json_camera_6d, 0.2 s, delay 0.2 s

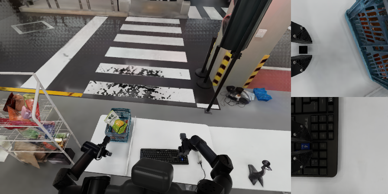R 315 533 1292, -2 67 74, 100 2 0, 14. L -336 514 1313, 15 43 89, 89 34 -31, 24. Camera 1332, 2 -69 -72
{"right": {"position": [0.315, 0.533, 1.292], "rotation": [0.016, -0.745, 0.667, 1.000, 0.022, 0.000], "gripper": 0.014}, "left": {"position": [-0.336, 0.514, 1.313], "rotation": [0.431, -0.839, 0.332, 0.891, 0.335, -0.307], "gripper": 0.024}}

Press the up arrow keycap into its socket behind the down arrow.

{"right": {"position": [0.314, 0.536, 1.294], "rotation": [0.016, -0.744, 0.668, 1.000, 0.022, 0.001], "gripper": 0.000}, "left": {"position": [-0.334, 0.518, 1.317], "rotation": [0.437, -0.837, 0.330, 0.887, 0.340, -0.312], "gripper": 0.024}}
